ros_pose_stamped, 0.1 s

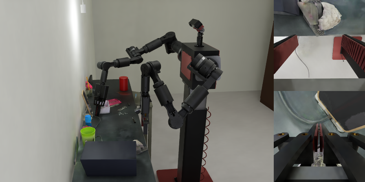R 664 0 19, 21 28 -93, 80 -60 0, 3. L 376 471 121, 1 2 -100, -1 -100 -2, 86. Camera 548 1776 839, -9 -93 -34, -100 10 0
right_pose: {position: {x: 0.6641, y: 0.0000, z: 0.0189}, orientation: {x: -0.879, y: -0.441, z: -0.163, w: 0.081}}
right_gripper: {position: 0.0031}
left_pose: {position: {x: 0.3759, y: 0.4707, z: 0.1214}, orientation: {x: -1.000, y: 0.005, z: -0.006, w: 0.008}}
left_gripper: {position: 0.0856}

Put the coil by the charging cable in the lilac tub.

right_pose: {position: {x: 0.6642, y: 0.0001, z: 0.0189}, orientation: {x: -0.879, y: -0.441, z: -0.162, w: 0.080}}
right_gripper: {position: 0.0000}
left_pose: {position: {x: 0.3758, y: 0.4704, z: 0.1212}, orientation: {x: -1.000, y: 0.005, z: -0.006, w: 0.007}}
